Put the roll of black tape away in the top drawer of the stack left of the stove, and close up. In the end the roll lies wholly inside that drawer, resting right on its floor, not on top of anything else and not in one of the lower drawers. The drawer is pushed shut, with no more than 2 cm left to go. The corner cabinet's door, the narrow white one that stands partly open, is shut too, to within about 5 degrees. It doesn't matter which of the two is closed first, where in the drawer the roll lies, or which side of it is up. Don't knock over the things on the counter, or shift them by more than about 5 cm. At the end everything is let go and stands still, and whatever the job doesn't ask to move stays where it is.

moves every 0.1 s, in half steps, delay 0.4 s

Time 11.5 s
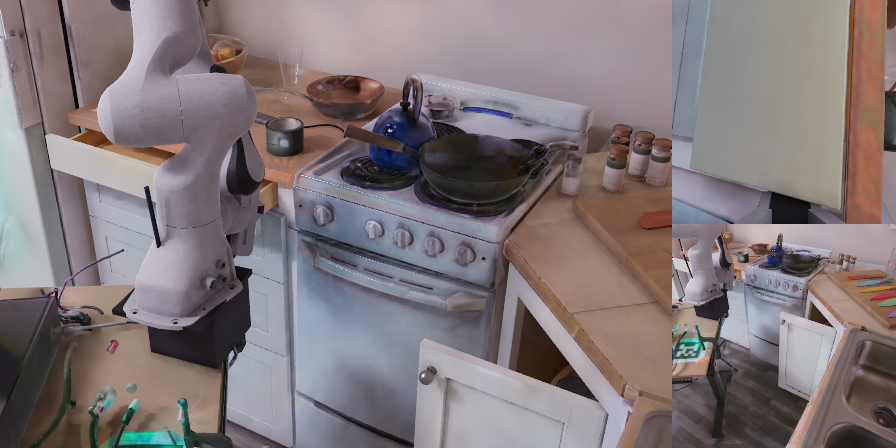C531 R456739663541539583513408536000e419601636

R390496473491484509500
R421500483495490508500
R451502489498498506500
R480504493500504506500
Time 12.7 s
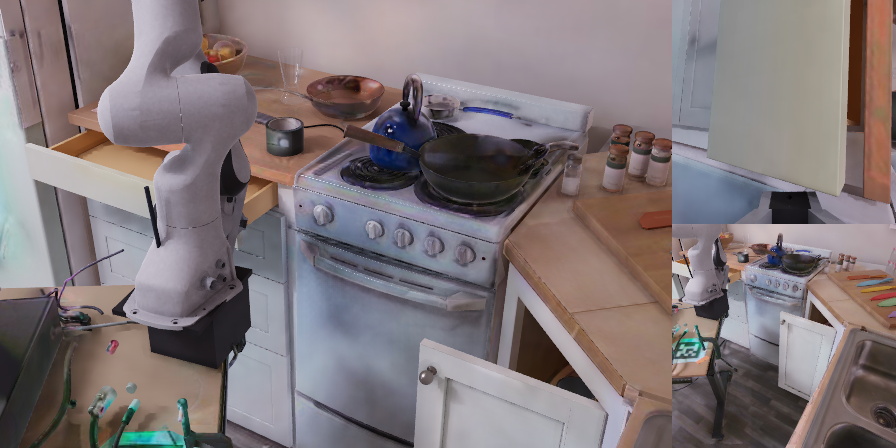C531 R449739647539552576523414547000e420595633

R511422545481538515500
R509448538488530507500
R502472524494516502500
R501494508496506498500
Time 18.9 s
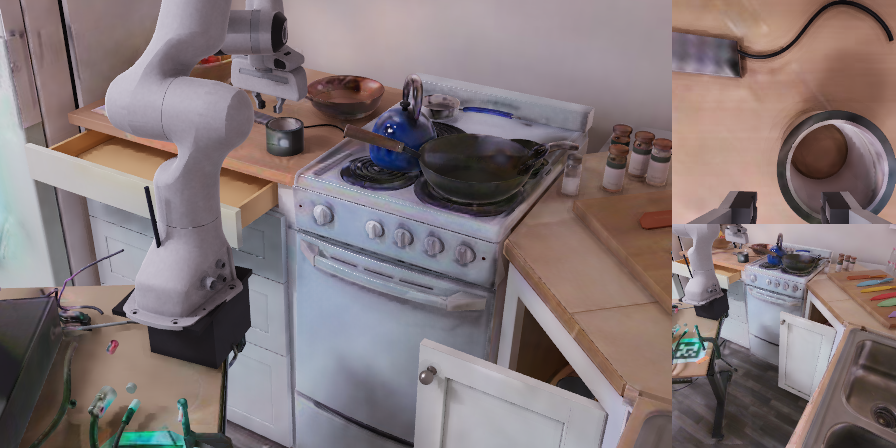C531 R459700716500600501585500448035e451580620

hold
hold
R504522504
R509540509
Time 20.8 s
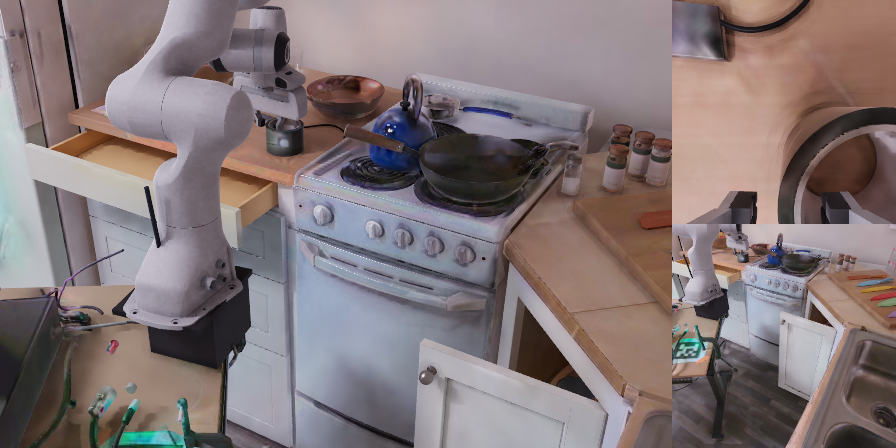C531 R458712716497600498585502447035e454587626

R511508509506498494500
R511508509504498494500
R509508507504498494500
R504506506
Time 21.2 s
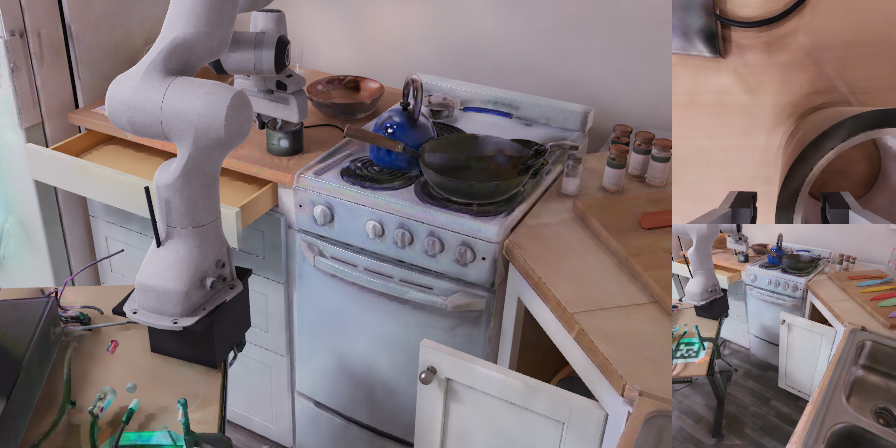C531 R458713716497600498585502447035e454588627

R500504504
R496500502
R496498502
R496498500
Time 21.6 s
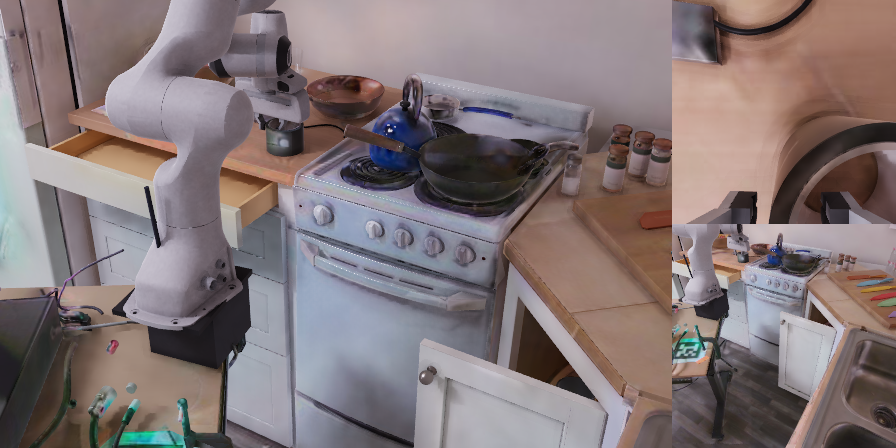C531 R460714717499600500586501449035e454588627

hold
hold
hold
hold
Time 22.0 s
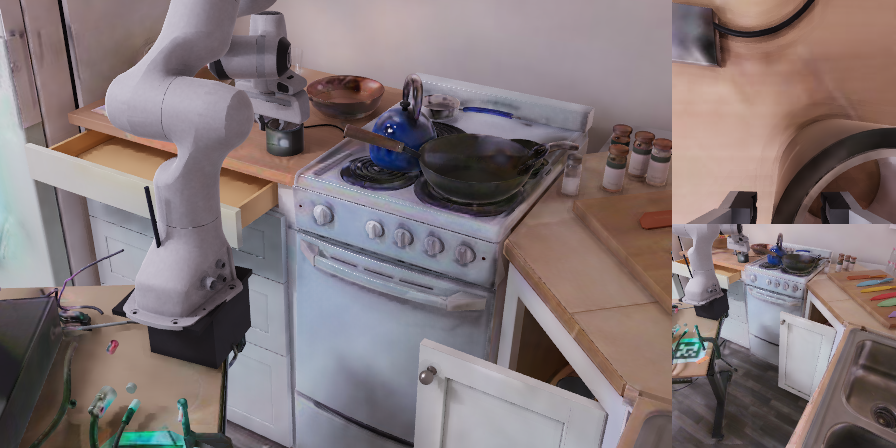C531 R460715717500600500586500449035e454589628

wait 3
R500498498498500500464
R500498498498500500464
R500498498498500500481
R500498498498500500488
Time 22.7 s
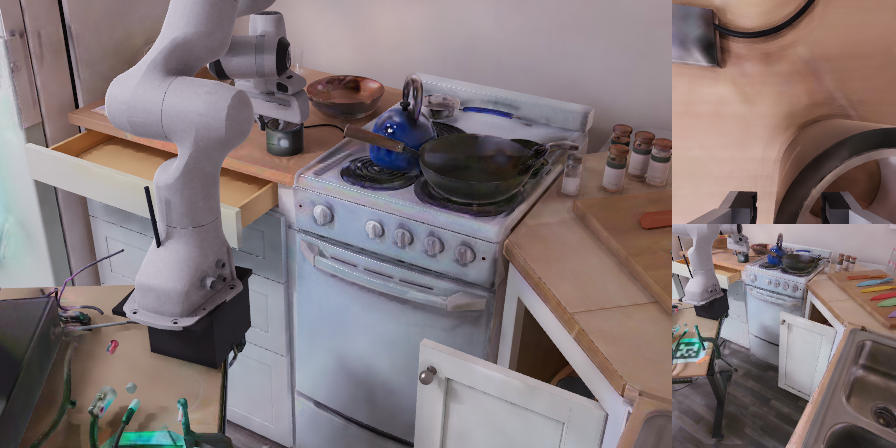C531 R460715717500600500586500448035e454589628

R500498498498500500488
R500498498498500500488
hold
hold
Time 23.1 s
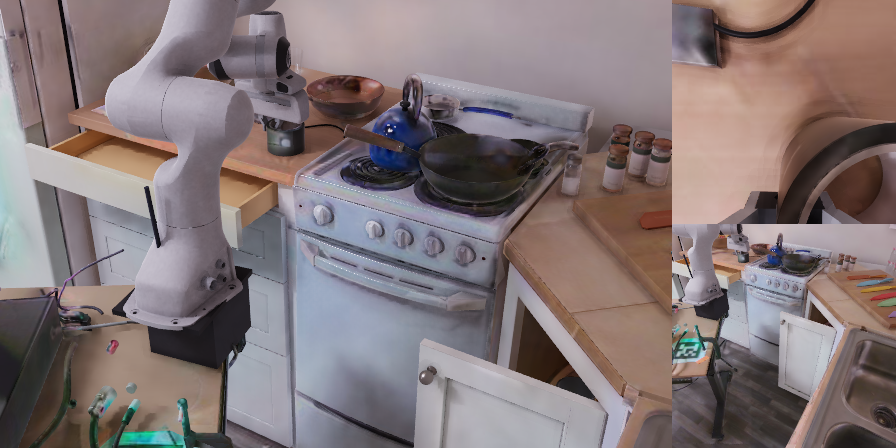C531 R460715717500600500586500448012e454589628

hold
hold
R500482500
R498466500
R492430497
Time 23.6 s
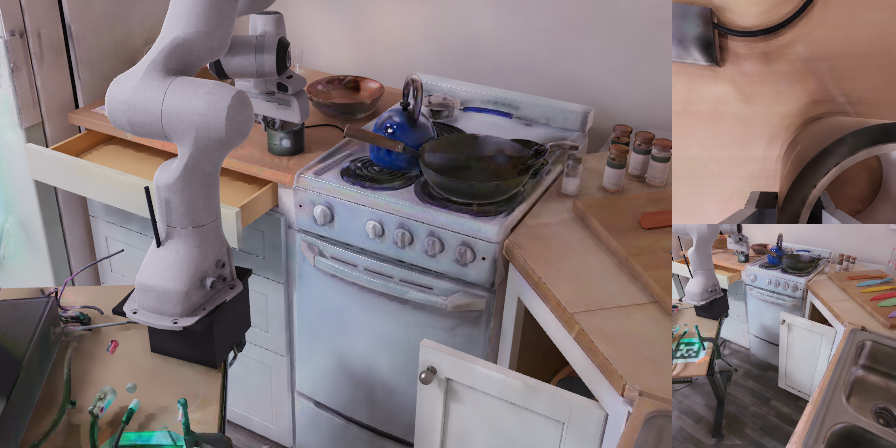C531 R460715717500600500586500448012e454589628

R485394491
R462404470
R442426448
R429458429
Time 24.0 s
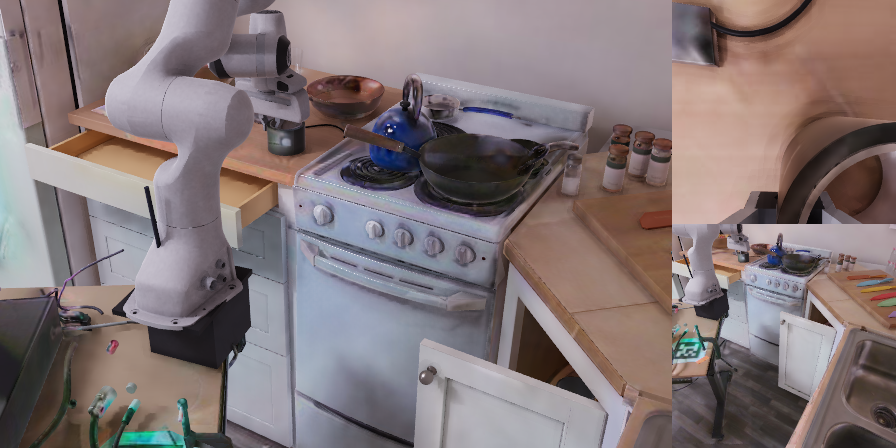C531 R460714717500600499586499448012e453588627

R422482417
R420492417
R421494421506502502490
R421492423506502502490
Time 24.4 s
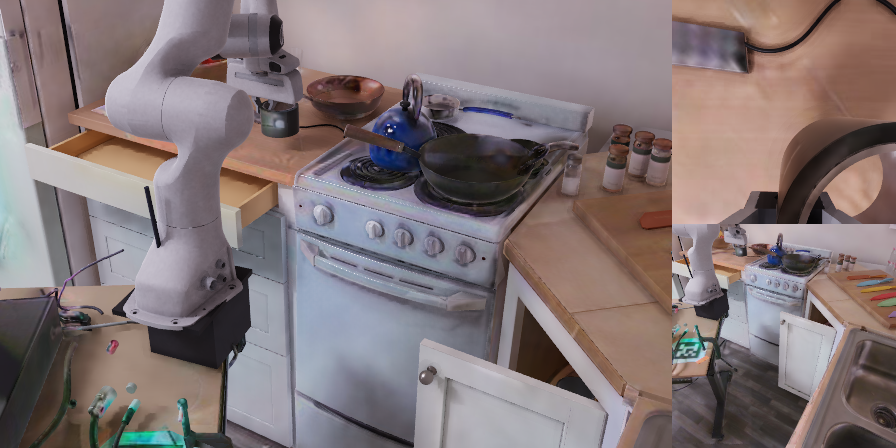C531 R455702716501600499586498449012e451582622

R423488423506500502490
R423486425506500500490e457458451
R425488425506500500490e455460453
R423488425506502500490
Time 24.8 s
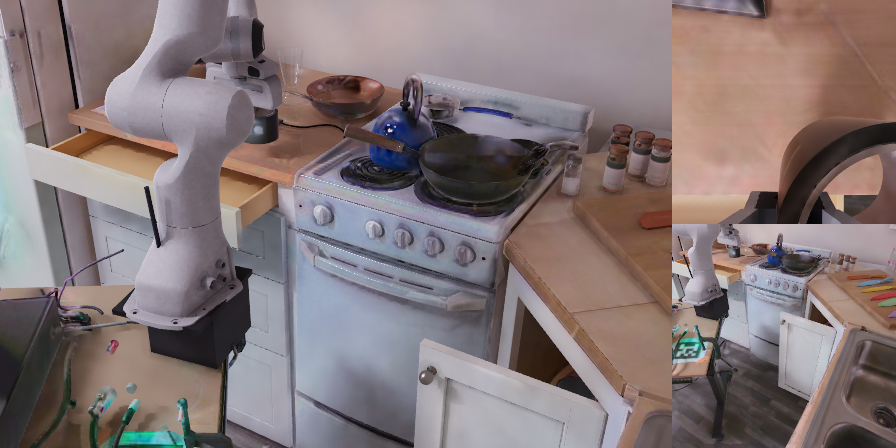C531 R443703706500600497586498448012e447577617

R425490427506502502490
R438514436506504502490
R448536443506504502490
R463544456506502502490
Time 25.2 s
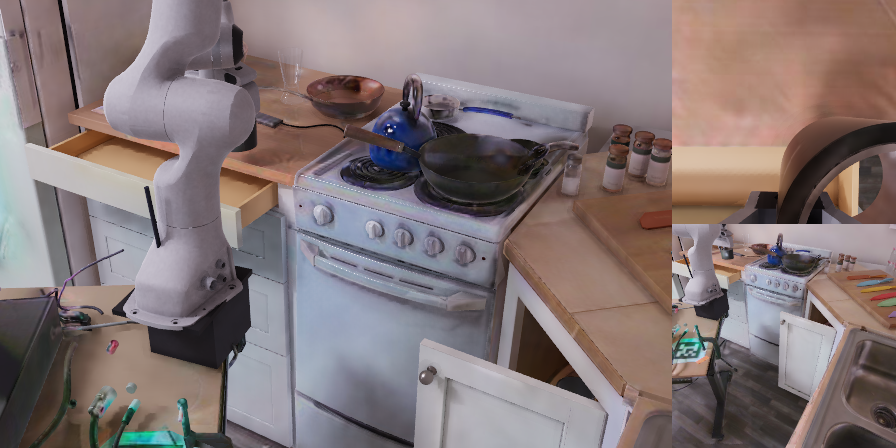C531 R431703697501600497586498449012e443573614

R482564475506502502490
R495582492
R502584504
R505596508
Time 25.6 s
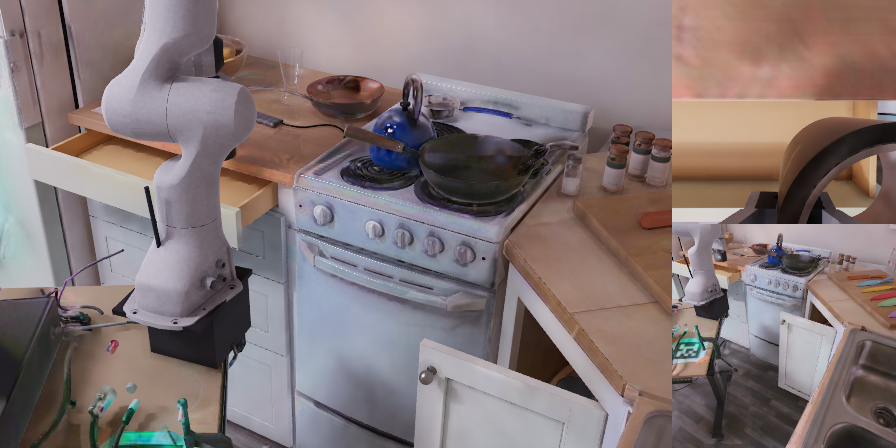C531 R420706688501600497586498448012e438571612

R503600516
R499590520
R497584520
R495574520
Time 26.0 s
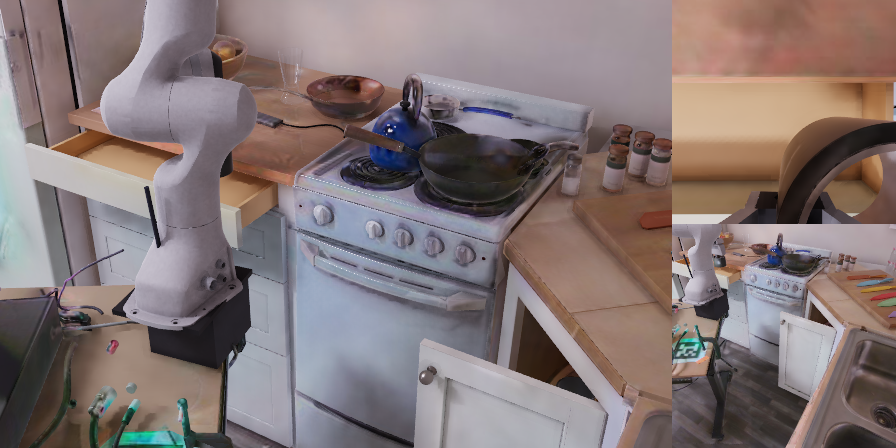C531 R420715685501600498585498448012e437575617

R497564518
R497554518
R497542516
R497534514
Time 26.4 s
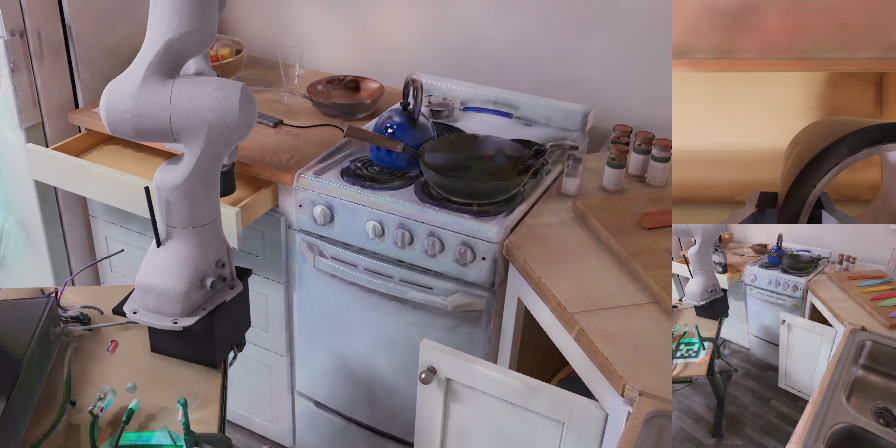C531 R420728685501600498585498448012e437583625

R497528512
R497526510
R497528510
R497528510
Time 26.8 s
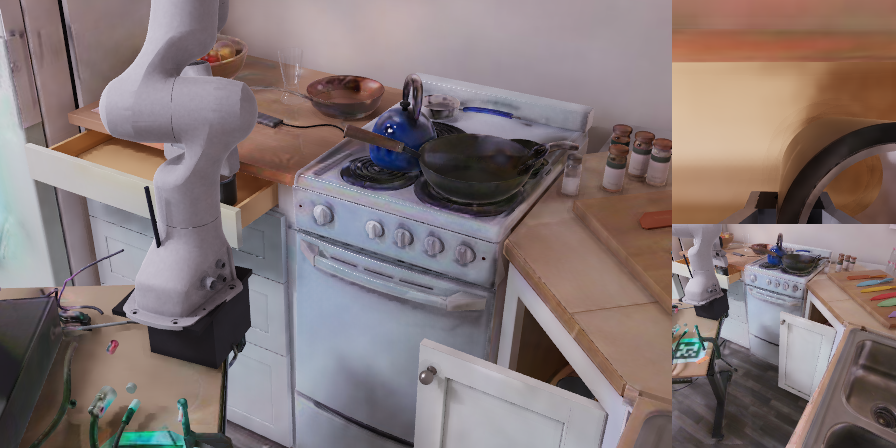C531 R421735686501600497585498448012e436588630

R497530510
R497524510
R497518510
R497512508
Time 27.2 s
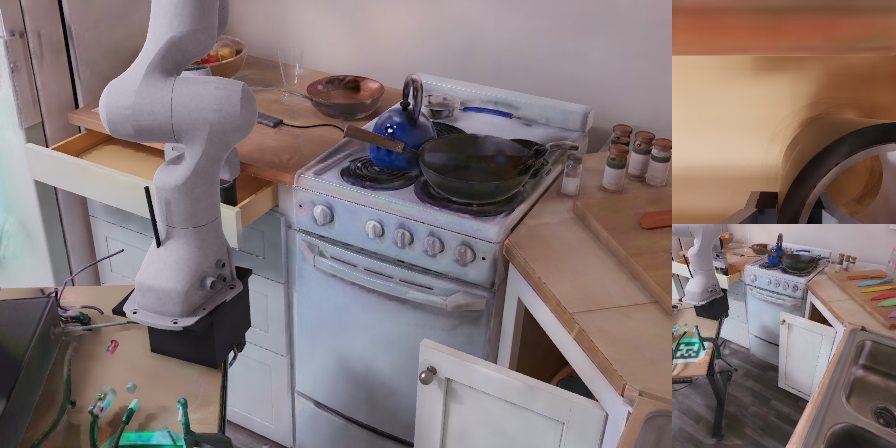C531 R421738686501600498585498448012e435591632

R497508508
R496506506
R496504504
R498502502
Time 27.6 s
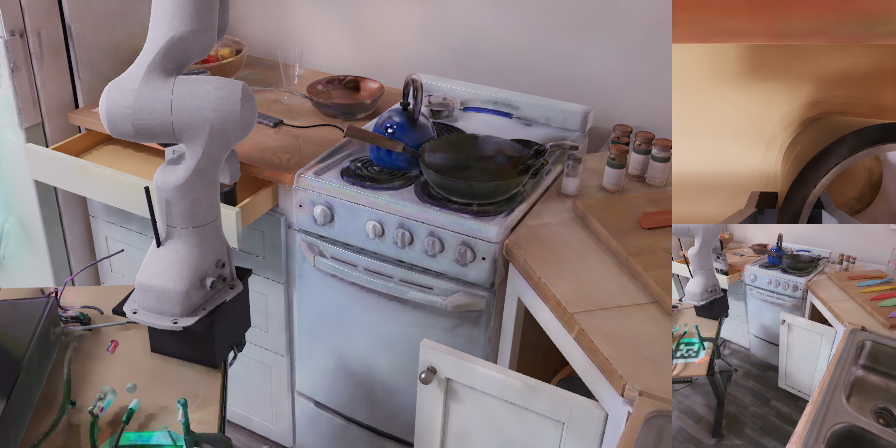C531 R421740686500600498585498448012e435593633

hold
hold
hold
R500500500500500500522
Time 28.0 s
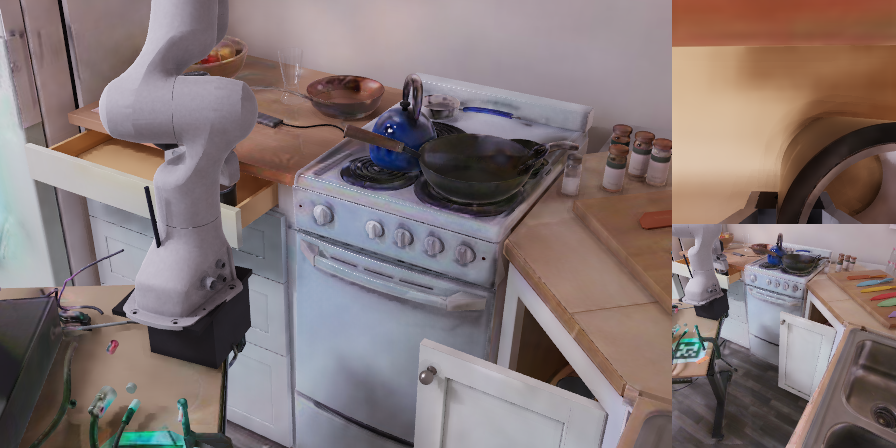C531 R420741687500600500585500448012e435594634

R500500500500500500522
R500500500500500500520
hold
hold
hold
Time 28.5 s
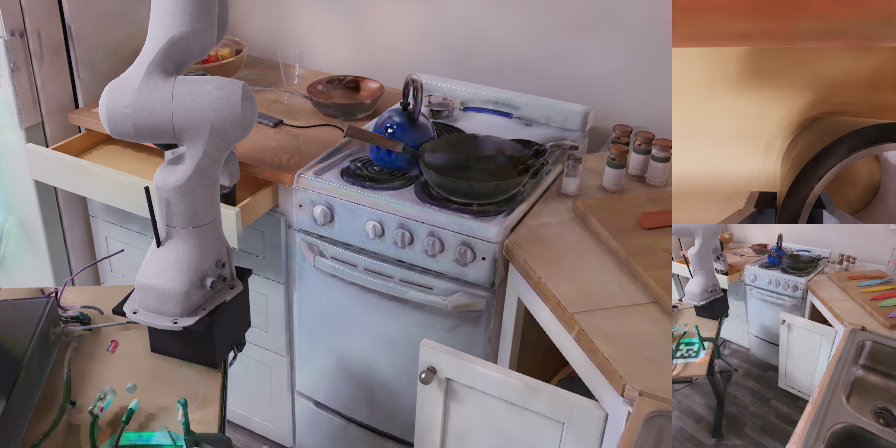C531 R420741688500600500585500448023e434594634

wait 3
R500462498
R500424498
R488400477
R477384449
R464404418498500500500
R457432397
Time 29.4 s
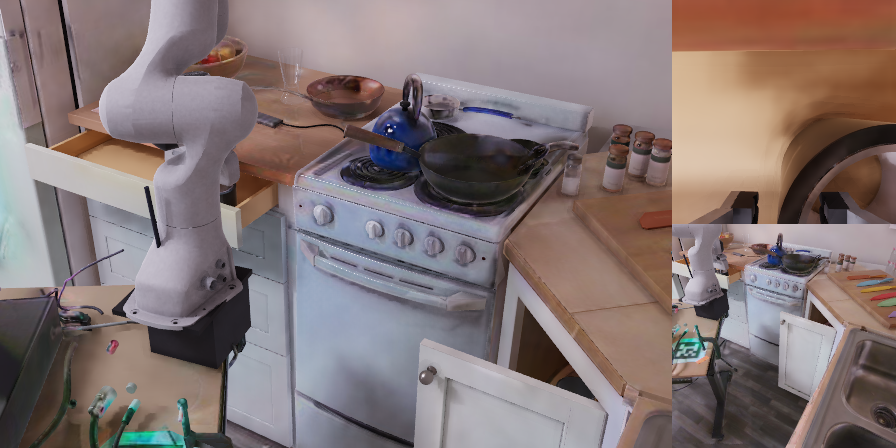C531 R420740688500600501585500448034e434593633

R457458391498500498500
R453476393
R455484397502500498500
R462486404
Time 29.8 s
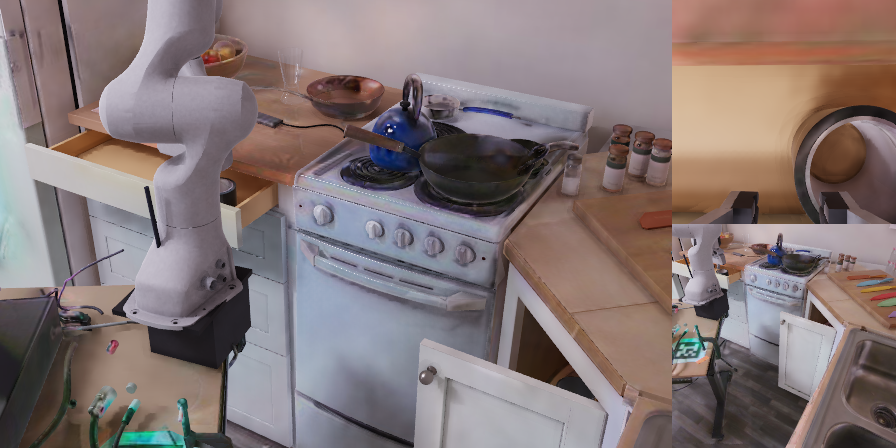C531 R416729685500600502586501448034e433585627

R473512424506500496500
R484536443506500496500
R498554468508500493500
R507572489506500496500
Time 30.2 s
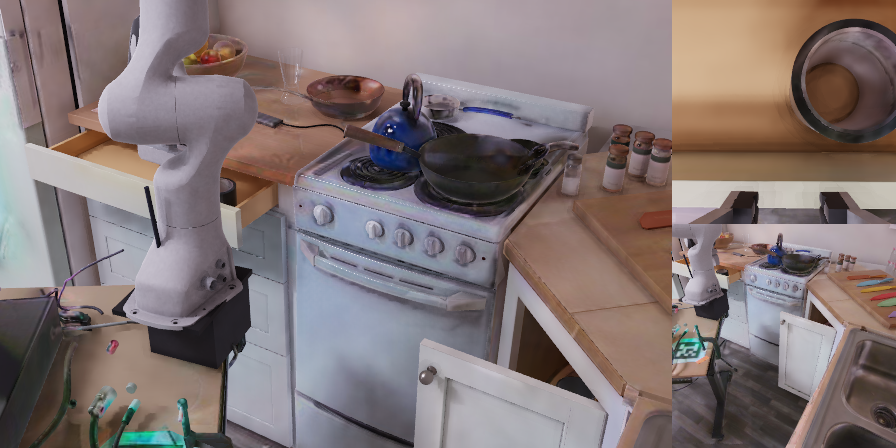C531 R408728671500600501585500448034e427580622

R517564509506500496500
R522548525506500496500
R522528535506500496500
R520514537506500496500
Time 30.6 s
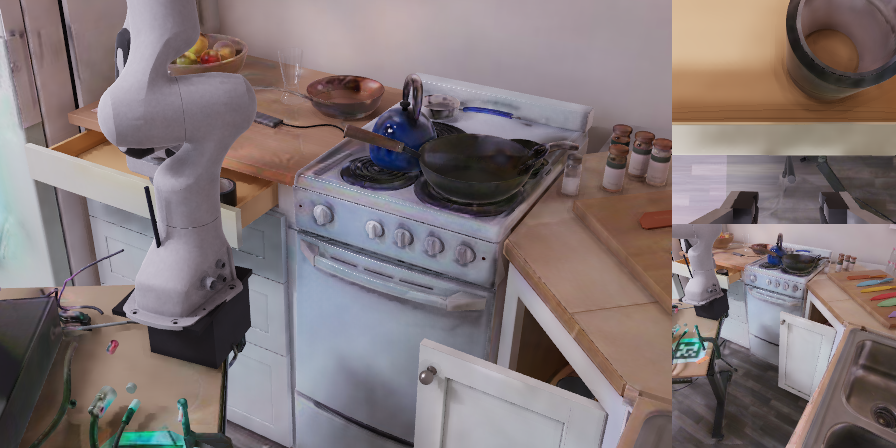C531 R405732664503600505585500448034e418582622

R523506543508500495500
R525506548512498493500
R539508568523498486500
R550508587533500480500
